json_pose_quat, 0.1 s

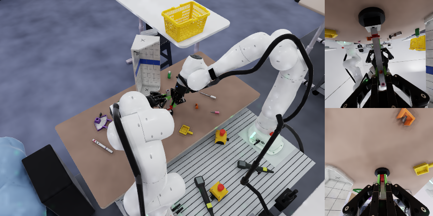R 423 -31 61, 3 35 -94, -99 11 1, 15. L 429 15 160, -11 -98 -17, 99 -11 0, 19. Camera -274 578 1171, 50 -38 -78, -60 -80 0
{"right": {"position": [0.423, -0.031, 0.061], "rotation": [0.131, -0.655, 0.734, 0.123], "gripper": 0.015}, "left": {"position": [0.429, 0.015, 0.160], "rotation": [0.427, 0.570, 0.512, -0.480], "gripper": 0.019}}

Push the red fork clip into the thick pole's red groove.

{"right": {"rotation": [0.130, -0.656, 0.734, 0.122], "gripper": 0.000}, "left": {"gripper": 0.000}}
